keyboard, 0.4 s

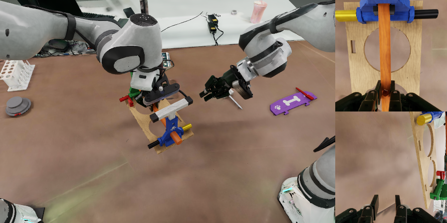R 156 684 621, -75 65 -13, -64 -76 -9, 31. L -56 632 521, 0 100 1, -86 0 -51, 17. Camera 857, 0 79 62, 100 0 0

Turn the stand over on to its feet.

R> a24 f1 s4 k4 q7 j13 L> d1 f1 w1 x17
